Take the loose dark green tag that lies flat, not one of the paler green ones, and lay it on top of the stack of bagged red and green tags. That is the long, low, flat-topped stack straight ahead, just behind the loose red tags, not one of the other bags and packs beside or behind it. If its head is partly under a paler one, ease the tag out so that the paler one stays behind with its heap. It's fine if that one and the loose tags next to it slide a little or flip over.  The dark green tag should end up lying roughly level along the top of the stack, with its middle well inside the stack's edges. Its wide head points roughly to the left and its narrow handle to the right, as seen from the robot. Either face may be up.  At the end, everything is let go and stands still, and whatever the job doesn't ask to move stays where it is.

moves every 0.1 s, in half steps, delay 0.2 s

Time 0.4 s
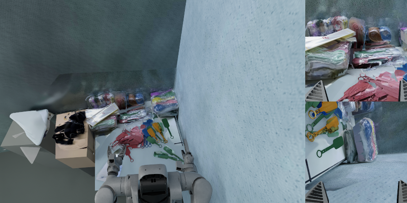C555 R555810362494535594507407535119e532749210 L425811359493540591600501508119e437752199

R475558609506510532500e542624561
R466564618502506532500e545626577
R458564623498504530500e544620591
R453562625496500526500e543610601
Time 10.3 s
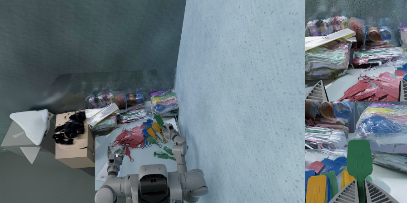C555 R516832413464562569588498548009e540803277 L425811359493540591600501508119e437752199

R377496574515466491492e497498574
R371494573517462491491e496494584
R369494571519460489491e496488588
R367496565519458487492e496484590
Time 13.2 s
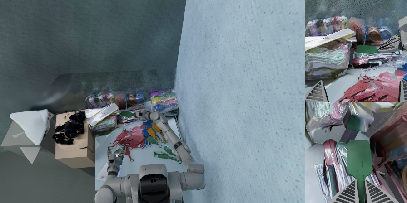C555 R447840448430561538510456589009e538785334 L425811359493540591600501508119e437752199

R500504506496490500492
R500506504496488500492
R500504504498490500492
R500502504
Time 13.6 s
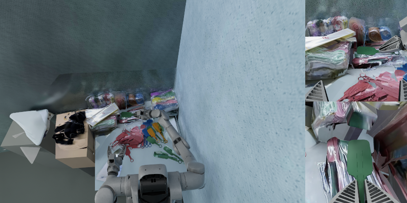C555 R447842448428562531504459591009e536779340 L425811359493540591600501508119e437752199

R498504502498496500492
R498506500
R498500502
R498504500
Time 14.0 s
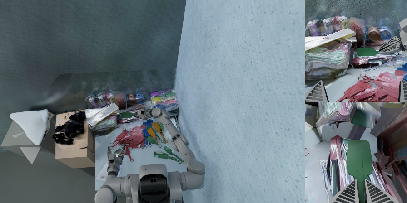C555 R447843449426562527500460592009e534773344 L425811359493540591600501508119e437752199

R500504500
R500504500
R500506500
R500506500
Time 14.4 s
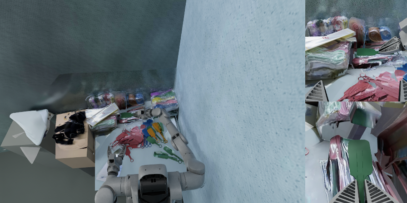C555 R447844449426562527500460592009e533772345 L425811359493540591600501508119e437752199

R500500500
hold
hold
R504508498
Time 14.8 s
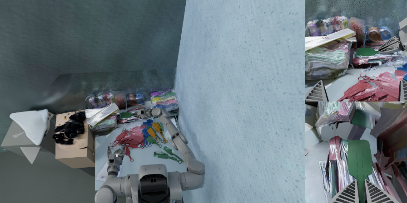C555 R447843449426562527500460592009e532771345 L425811359493540591600501508119e437752199

R504504498500500500514
R502500498500500500509
R502492498500500500507
R502490498
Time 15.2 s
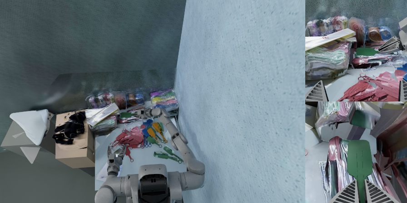C555 R447843449426561527500460591013e532771345 L425811359493540591600501508119e437752199

R506478498498502500507
R506470494498502500508
R509460491498502500522
R511458485498502500519
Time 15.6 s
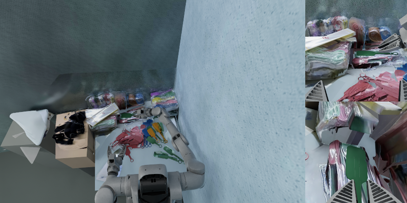C555 R446838448426562527500460592022e535775343 L425811359493540591600501508119e437752199

R513454481498502500529
R514456475498502498521
R511476485498502500512
R506494496
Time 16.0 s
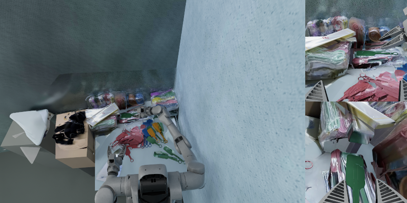C555 R448830445426562526500461592051e539779341 L425811359493540591600501508119e437752199

R504502500
hold
hold
hold
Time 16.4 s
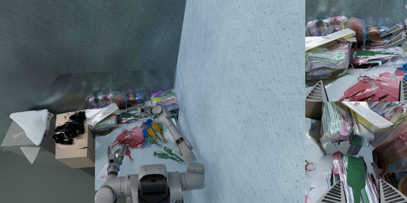C555 R449828444426562526500461592057e541781340 L425811359493540591600501508119e437752199

hold
hold
hold
hold
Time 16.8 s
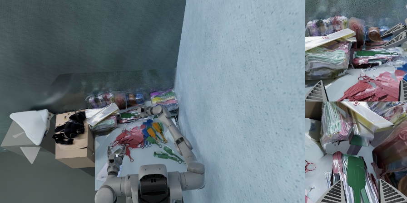C555 R449828444426562526501462592057e541781340 L425811359493540591600501508119e437752199

hold
hold
hold
hold
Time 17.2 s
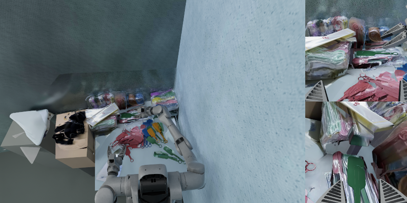C555 R449828444426562526501462592057e541781340 L425811359493540591600501508119e437752199

hold
hold
hold
hold
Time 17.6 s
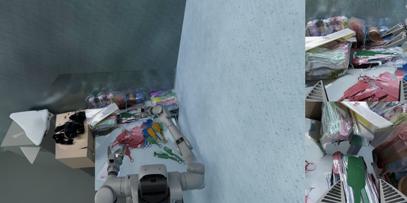C555 R449828444426562526501462592057e541781340 L425811359493540591600501508119e437752199

done
